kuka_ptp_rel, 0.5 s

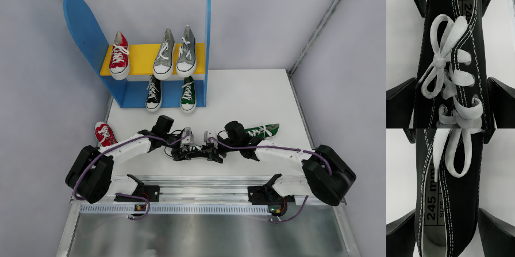R joints 42 77 31 4 -35 -28, 180 -28 64, 5 83 -55, 100 -7 -1, 64. L joints -32 79 36 -13 48 47, 189 62 71, -6 -84 -53, -100 7 1, 80. Camera -110 24 859, 47 3 -88, 0 -100 -3

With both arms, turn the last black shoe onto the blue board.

R: PTP_REL {A1 -2.86, A2 16.68, A3 20.24, A4 -25.80, A5 -10.41, A6 -26.62}
R: GRIP(23.2)
L: PTP_REL {A1 -4.74, A2 -15.44, A3 -11.09, A4 5.56, A5 -19.14, A6 -19.36}
L: GRIP(38.6)
